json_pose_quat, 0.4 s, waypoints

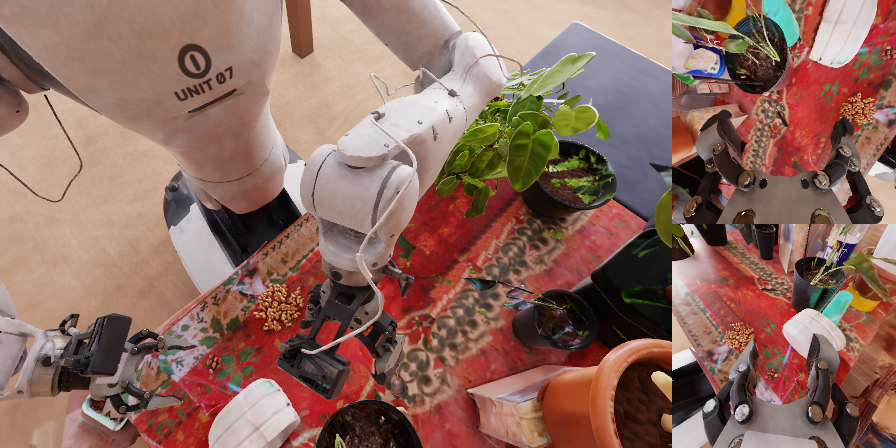R 355 -221 185, 54 76 -36, 84 -54 11, 69. L 458 -5 234, 44 -33 -83, -84 -47 -26, 120. Camera 482 -38 734, -35 22 -91, 54 84 0
{"right": {"position": [0.355, -0.221, 0.185], "rotation": [0.232, -0.707, -0.421, -0.518], "gripper": 0.069}, "left": {"position": [0.458, -0.005, 0.234], "rotation": [0.022, 0.807, -0.515, 0.288], "gripper": 0.120}}

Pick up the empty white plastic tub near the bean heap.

{"right": {"position": [0.337, -0.220, 0.185], "rotation": [0.258, -0.667, -0.472, -0.516], "gripper": 0.059}, "left": {"position": [0.459, -0.082, 0.213], "rotation": [0.032, 0.784, -0.565, 0.255]}}
